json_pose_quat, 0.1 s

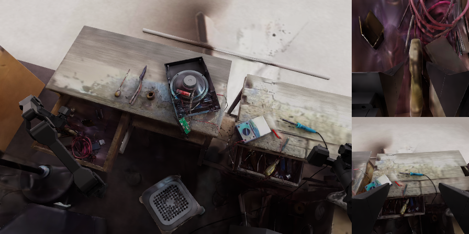R 354 -403 300, 79 0 -62, -1 -100 -1, 86. L 228 734 -92, -2 -39 -92, -99 12 -3, 39. Camera -11 41 1062, 39 12 -91, 31 -95 0
{"right": {"position": [0.354, -0.403, 0.300], "rotation": [0.003, -0.899, 0.009, -0.438], "gripper": 0.086}, "left": {"position": [0.228, 0.734, -0.092], "rotation": [0.140, 0.646, -0.736, 0.144], "gripper": 0.039}}

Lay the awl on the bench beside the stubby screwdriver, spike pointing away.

{"right": {"rotation": [0.003, -0.899, 0.008, -0.438]}, "left": {"position": [0.229, 0.729, -0.105], "rotation": [0.145, 0.646, -0.734, 0.149]}}
